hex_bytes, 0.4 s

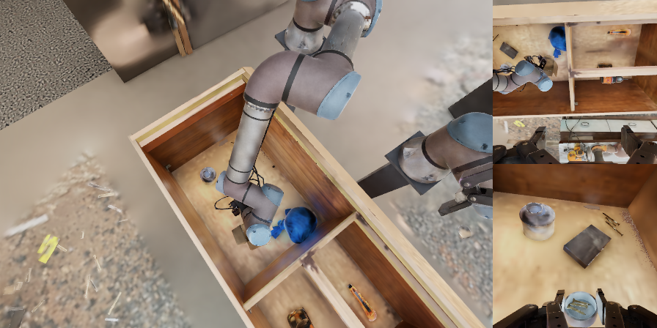R -10 1052 211, -17 81 57, 83 -19 52, 41. L 295 335 8, -39 89 -26, 55 0 -83, 88. Camera 1145, 0 94 33, 100 0 0

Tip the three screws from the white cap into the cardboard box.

55E6AD59DA355875D9FB1800800800800800800000
